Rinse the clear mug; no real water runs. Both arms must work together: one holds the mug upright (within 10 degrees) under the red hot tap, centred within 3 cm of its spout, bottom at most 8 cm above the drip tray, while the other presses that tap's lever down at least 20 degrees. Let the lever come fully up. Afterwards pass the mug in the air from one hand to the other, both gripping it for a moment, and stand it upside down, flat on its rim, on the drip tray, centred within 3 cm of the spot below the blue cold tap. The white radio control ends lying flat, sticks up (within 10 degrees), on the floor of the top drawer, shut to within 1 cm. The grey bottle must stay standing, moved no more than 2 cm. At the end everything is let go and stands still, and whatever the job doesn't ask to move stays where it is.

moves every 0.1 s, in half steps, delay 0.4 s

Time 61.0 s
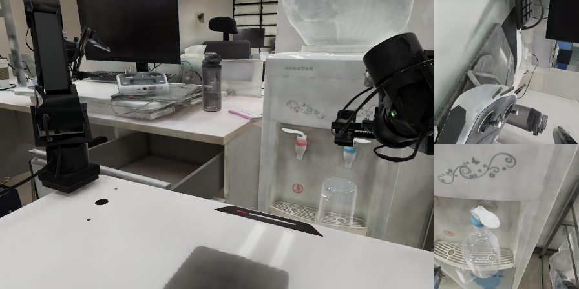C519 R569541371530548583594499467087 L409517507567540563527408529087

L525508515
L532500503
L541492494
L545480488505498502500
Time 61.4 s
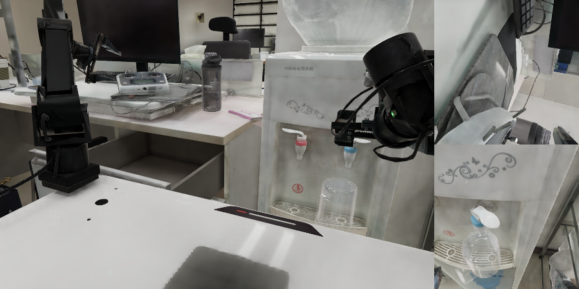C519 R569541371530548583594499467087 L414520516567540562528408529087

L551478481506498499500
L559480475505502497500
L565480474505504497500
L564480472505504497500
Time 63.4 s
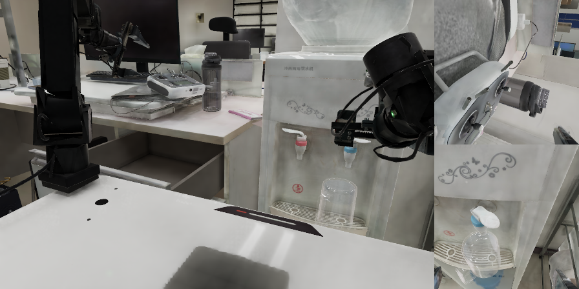C519 R569541371530548583594499467087 L445512490563542565527409532088

L520490458509464496500
L523500450511458495500
L527506454512454492500
L527508463514452491500
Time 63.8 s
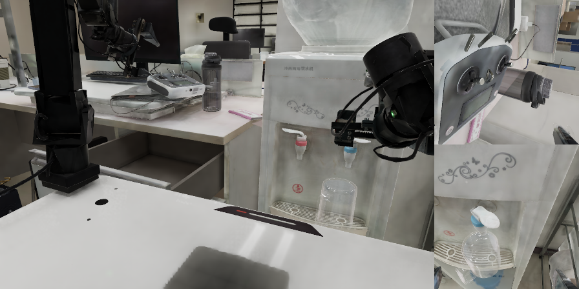C519 R569541371530548583594499467087 L455510478548543576524410536088

L530514475515450493500
L535516481513450494500
L536516483513450494480
L535518481513448494480
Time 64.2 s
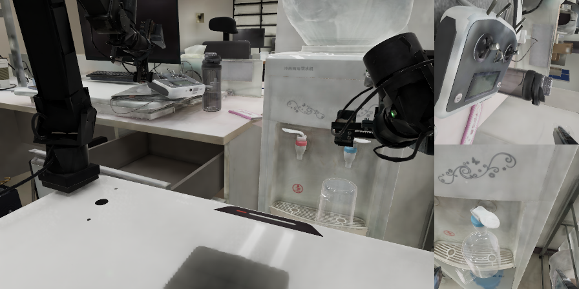C519 R569541371530548583594499467087 L462514467529539587514408537088

L534516482514450496489
L529512487514456496500
L522504490511464495500
L515502491511472495500
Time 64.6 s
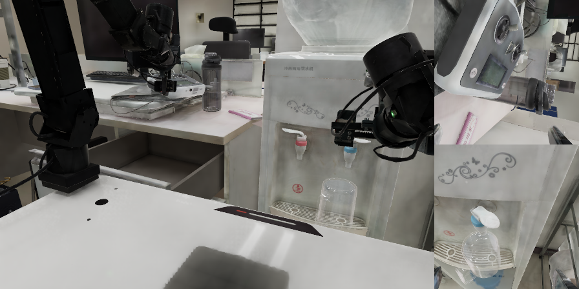C519 R569541371530548583594499467087 L471518463507535594506406534075

L511502490510478498500
L511504490508482498500
L510500493508484498500
L506500495505486497500
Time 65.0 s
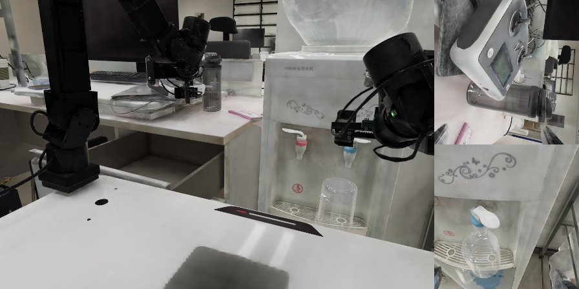C519 R569541371530548583594499467087 L479522460486529595499404529069

L505500496505486497500
L506502493506486499500
L506506493504488500500
L502502495504490500500
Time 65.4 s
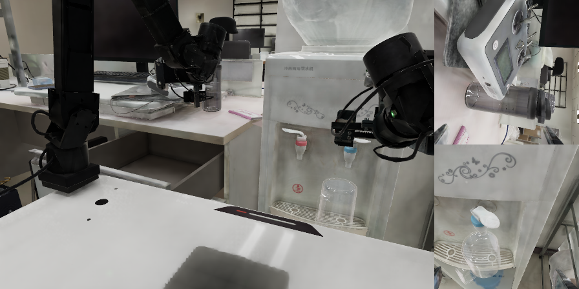C519 R569541371530548583594499467087 L483523459477525594497403525069

L497498497504492498500
L494498496
L493500499
L495500498
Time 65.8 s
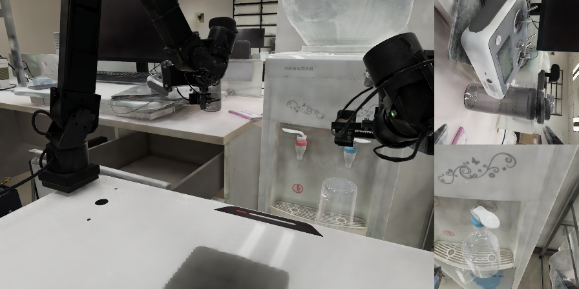C519 R569541371530548583594499467087 L485523458472523593496403523069

L495500498
L495498498
hold
hold
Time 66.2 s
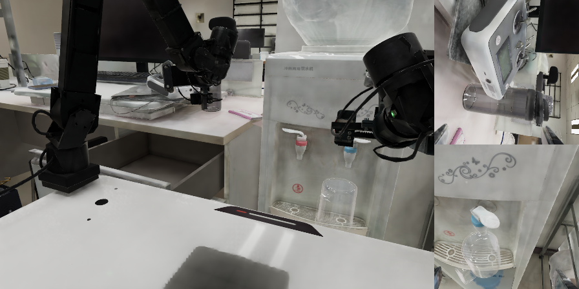C519 R569541371530548583594499467087 L485523458471523593496403523069

hold
L504508527503488501500
L509516553504476505500
L513522567506470504500
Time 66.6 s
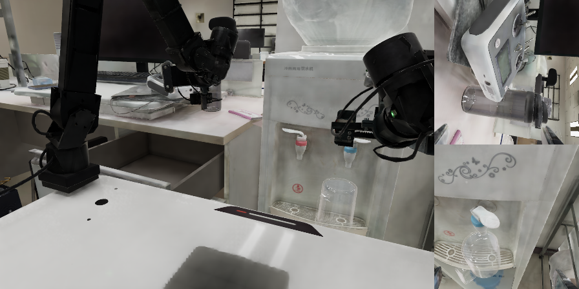C519 R569541371530548583594499467087 L484523458470522593495403522069

L509522566506468504500
L508522565504468505500
L506522566505468506500
L505522564505468506500
L505522564505466506500
